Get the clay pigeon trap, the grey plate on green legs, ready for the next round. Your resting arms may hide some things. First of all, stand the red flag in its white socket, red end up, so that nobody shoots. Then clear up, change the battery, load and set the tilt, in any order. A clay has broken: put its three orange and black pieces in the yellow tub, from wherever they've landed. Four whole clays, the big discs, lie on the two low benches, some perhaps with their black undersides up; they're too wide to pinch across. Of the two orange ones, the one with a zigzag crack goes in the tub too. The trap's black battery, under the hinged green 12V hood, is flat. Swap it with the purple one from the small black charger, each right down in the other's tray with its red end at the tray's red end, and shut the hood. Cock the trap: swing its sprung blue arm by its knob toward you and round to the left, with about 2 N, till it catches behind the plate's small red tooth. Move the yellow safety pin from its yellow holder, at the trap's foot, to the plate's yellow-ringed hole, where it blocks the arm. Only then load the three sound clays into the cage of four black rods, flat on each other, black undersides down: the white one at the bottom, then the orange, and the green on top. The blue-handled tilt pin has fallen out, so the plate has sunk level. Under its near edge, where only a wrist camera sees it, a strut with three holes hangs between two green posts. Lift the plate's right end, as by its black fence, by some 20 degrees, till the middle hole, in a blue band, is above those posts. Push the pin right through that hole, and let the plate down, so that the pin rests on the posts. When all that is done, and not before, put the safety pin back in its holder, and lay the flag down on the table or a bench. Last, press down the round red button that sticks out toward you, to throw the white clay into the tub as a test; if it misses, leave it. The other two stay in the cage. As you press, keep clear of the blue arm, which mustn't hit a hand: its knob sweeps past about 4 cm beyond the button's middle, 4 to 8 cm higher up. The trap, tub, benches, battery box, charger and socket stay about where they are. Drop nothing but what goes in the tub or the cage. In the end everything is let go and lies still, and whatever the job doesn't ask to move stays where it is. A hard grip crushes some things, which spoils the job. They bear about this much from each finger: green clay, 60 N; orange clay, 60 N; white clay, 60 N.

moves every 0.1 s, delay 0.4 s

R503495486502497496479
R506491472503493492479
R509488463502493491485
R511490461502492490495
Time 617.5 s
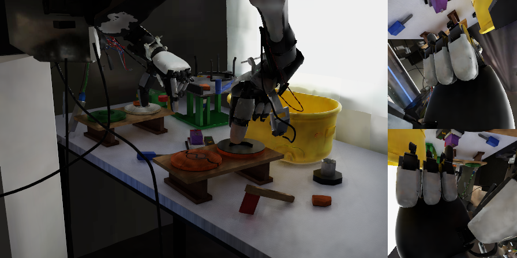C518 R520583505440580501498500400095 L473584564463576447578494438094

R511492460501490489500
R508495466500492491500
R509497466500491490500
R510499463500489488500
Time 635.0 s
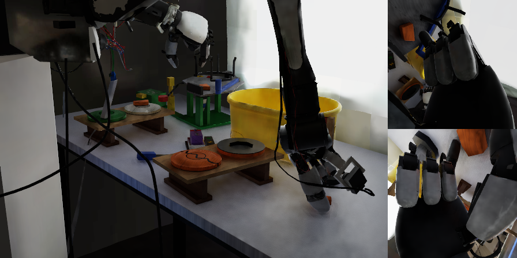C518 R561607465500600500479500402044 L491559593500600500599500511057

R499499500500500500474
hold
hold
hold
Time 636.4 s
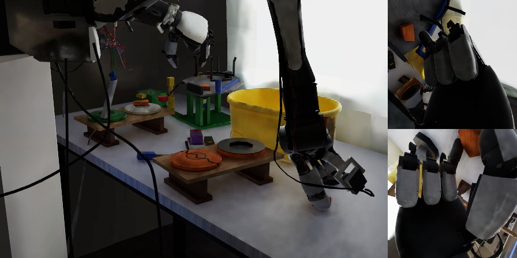C518 R560606465499600500478500402030 L491559593500600500599500511057

R488453542501504493490
R490457539501504495490
R492459537503502497490
R497460535504500499490
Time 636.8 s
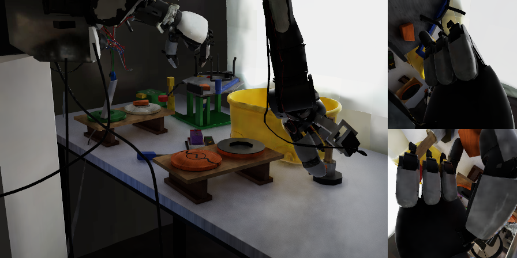C518 R558587474508600498477500403030 L491559593500600500599500511057

R500461534504499501490
R506469535504499501490
R508477537504499502490
R509483538504499502490
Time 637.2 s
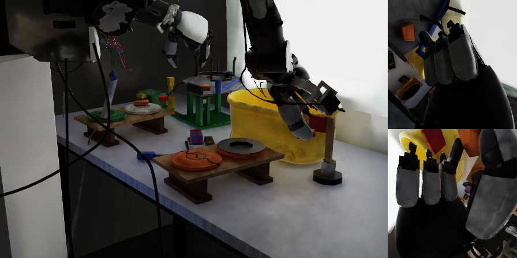C518 R554575486512599498475501403030 L491559593500600500599500511057

R509490541503499502490
R510495542502499501490
R509499543502499501490
R505500530
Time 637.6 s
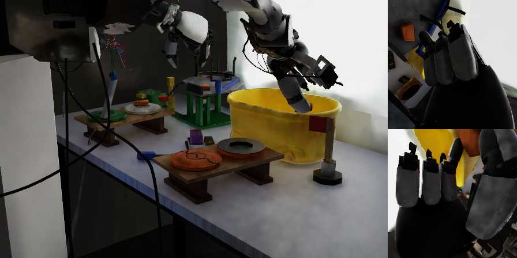C518 R555565498509600502476504403030 L491559593500600500599500511057

R504501530500498501490
R504502535
R507503541500500502490
R503501531
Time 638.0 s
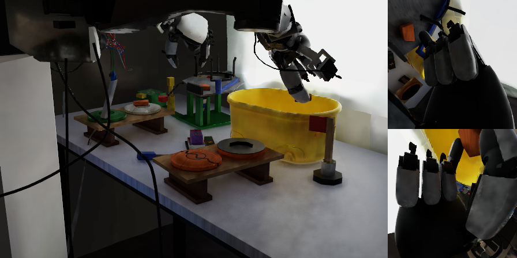C518 R558564512507600506476507403030 L491559593500600500599500511057

R500503531500498502490
R500505530499499502490
R503506530498500502490
R500505528
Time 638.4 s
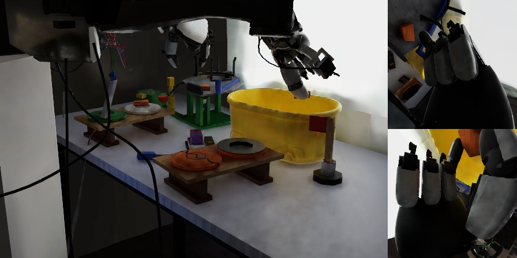C518 R560564523504600505477506403030 L491559593500600500599500511057

R499503518
R500503514499499501490
R500505512498500501490
R502505511
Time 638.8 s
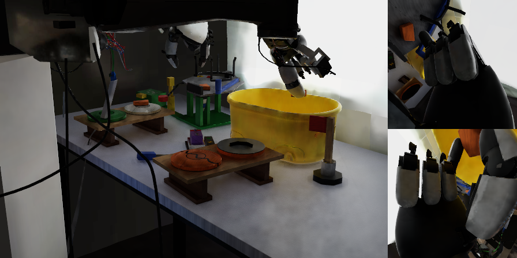C518 R560566533502600504477504403030 L491559593500600500599500511057

R500504511
R500503510499500500490
R500503509498500500490
R500503508
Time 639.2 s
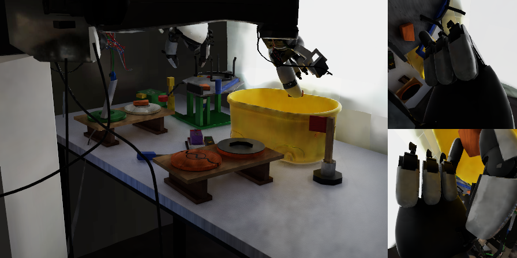C518 R560568538501600503478503403030 L491559593500600500599500511057

R500504508
R501502505
R502501503
hold
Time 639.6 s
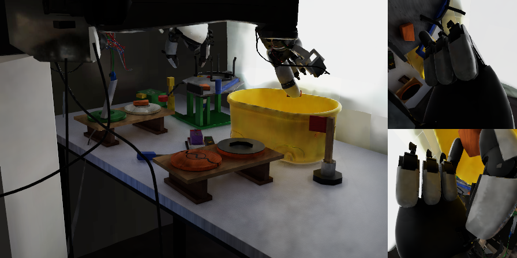C518 R560568541501600501478502402029 L491559593500600500599500511057

hold
hold
hold
hold
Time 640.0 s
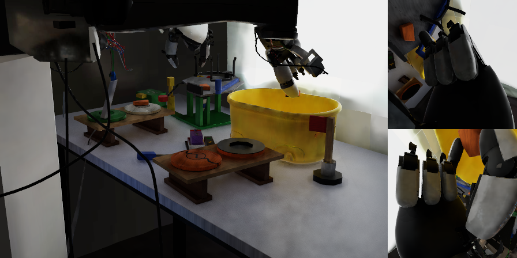C518 R559569543501600501478501402029 L491559593500600500599500511057

hold
hold
hold
R500500500499500501540 L501503495502507497500
R500500499499500501540 L502505490505514494500
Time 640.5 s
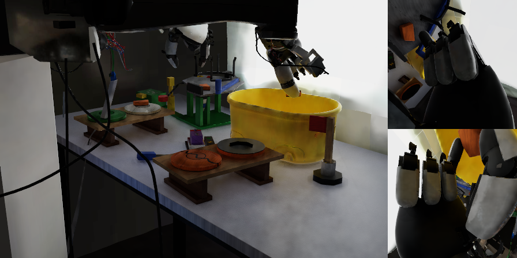C518 R560569543501600501478501402029 L491559593500600500599500511057

R499500500500500501540 L501506489506518493500
R500500500500500500527 L500505491506519494500
R491495488500502500518 L500504495505517495500
R483490477500503500511 L501503497504516496500
R480489472500502499508 L501502499503513497500
R480490470500504498506 L501501500502512498500
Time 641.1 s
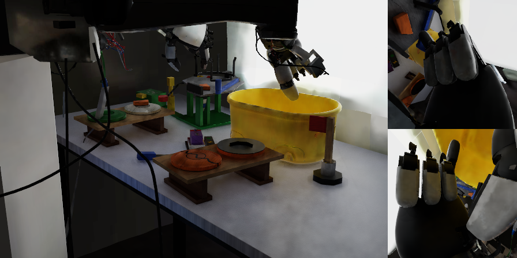C518 R560569543500600500478500402057 L493560589508600505599492492057

R479493467500505498505 L502500501503513499500
R476494466500504497505 L503500503505514498500
R484497477499502498505 L501500504504509499500
R484499477499503498505 L501502501501508500500
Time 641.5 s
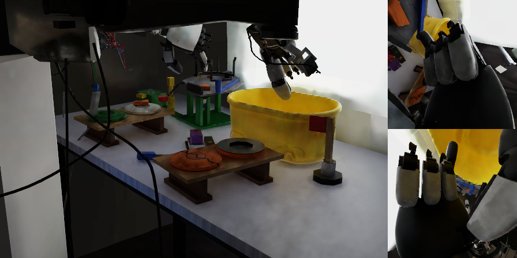C518 R553567535499600501473501404067 L494562586515599506595487471057

R480501473501505498505 L503501501502512499500
R473502468501505498500 L504502501502514499500
R482503476499502498500 L503501501501508500500
R484504476499502498500 L503501501502508500500
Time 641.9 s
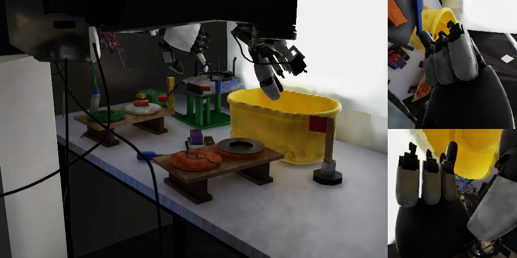C518 R546564527502600502468503405067 L494562587517598508589487457057

R481505473500504498500 L505501500502512500500
R476507466500505498500 L506502501502514500500
R483505476499503498500 L504501502501509500500
R485507475498502498500 L505501501501509501500
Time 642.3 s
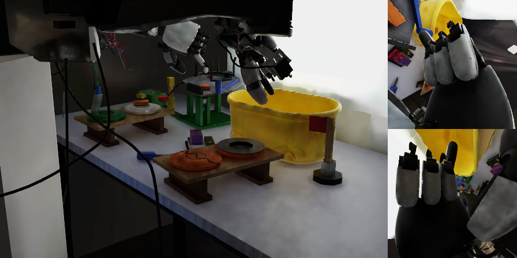C518 R538565519503600504464505407067 L495562587519598508583488446057

R483509472499503499500 L506500501501512501500
R478511465498503499500 L508501502502514501500
R485508475498502499500 L505501501501509501500
R487509475497501499500 L506501500502509501500
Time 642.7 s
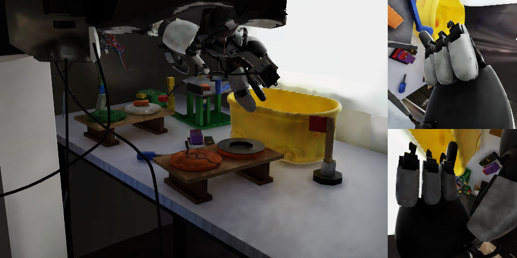C518 R531567510506600506459508409067 L497563588519598506574490434057

R485511471 L507500501502512502500
R483514464497502499500 L508501501502514502500
R484516461495501500500 L510502503502515502500
R487517461495500501500 L510503501502516503500
